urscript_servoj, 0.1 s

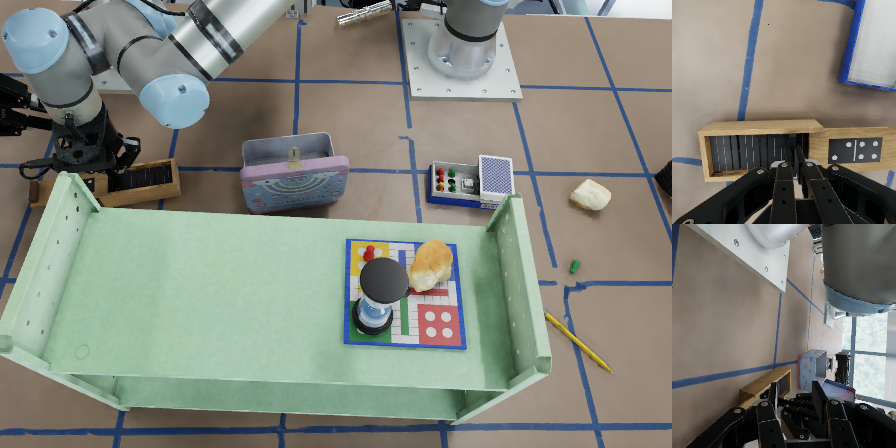R joints 34 -81 120 -71 -70 -258, 305 -420 136, -17 85 -50, -10 49 87, 40. L joints -142 -136 -67 -66 90 -65, 371 -319 53, 0 -1 -100, 21 -98 1, 7. Camera 889 38 807, -49 5 -87, 1 100 5
servoj([0.5997, -1.4164, 2.0867, -1.2400, -1.2177, -4.5102]) # right
rq_move(139) # right
servoj([-2.4850, -2.3811, -1.1659, -1.1527, 1.5641, -1.1363]) # left
rq_move(234) # left

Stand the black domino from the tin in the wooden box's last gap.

servoj([-2.4905, -2.4019, -1.1369, -1.1869, 1.5751, -1.1425]) # left
rq_move(255) # left
